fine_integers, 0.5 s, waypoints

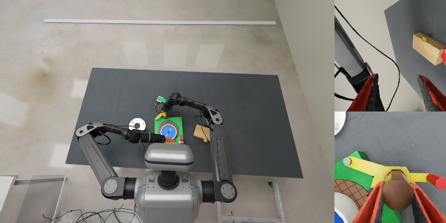R 533 37 144, 15 30 -94, 90 -45 0, 30. L 258 -19 297, -1 -94 -35, 25 34 -91, 49. Camera 78 5 1225, 37 1 -93, 3 -100 0
53335,3691,14441,-24899,-15407,-4295,3005,25829,-1948,29727,3193,24529,-17012,4949

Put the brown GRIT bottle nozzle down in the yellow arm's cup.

53278,3788,13286,-24972,-15352,-4223,1946,26051,-1787,29707,3170,24524,-16968,5032
